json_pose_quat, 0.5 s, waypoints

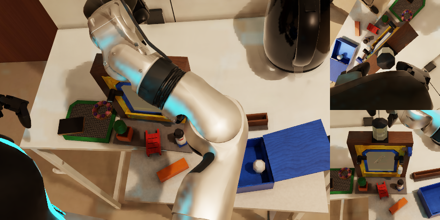R 368 38 274, -1 -1 -100, 70 72 -1, 53, tips -32 50 128, -30 111 124, -56 44 54. L 212 268 170, -15 -31 -94, 91 -41 -1, 32, tips 7 66 131, 4 105 135, 43 41 59. Camera 22 -196 708, 44 27 -86, 21 -96 -20
{"right": {"position": [0.368, 0.038, 0.274], "rotation": [0.002, -0.376, -0.927, 0.005], "gripper": 0.053, "thumb": [-0.032, 0.050, 0.128], "index": [-0.030, 0.111, 0.124], "middle": [-0.056, 0.044, 0.054]}, "left": {"position": [0.212, 0.268, 0.170], "rotation": [0.090, 0.825, 0.537, -0.151], "gripper": 0.032, "thumb": [0.007, 0.066, 0.131], "index": [0.004, 0.105, 0.135], "middle": [0.043, 0.041, 0.059]}}

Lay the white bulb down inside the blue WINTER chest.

{"right": {"position": [0.333, -0.038, 0.299], "rotation": [0.050, -0.378, -0.924, -0.037], "gripper": 0.037, "thumb": [-0.031, 0.058, 0.128], "index": [-0.029, 0.107, 0.123]}, "left": {"rotation": [0.091, 0.825, 0.537, -0.152], "gripper": 0.029, "index": [0.004, 0.104, 0.134]}}
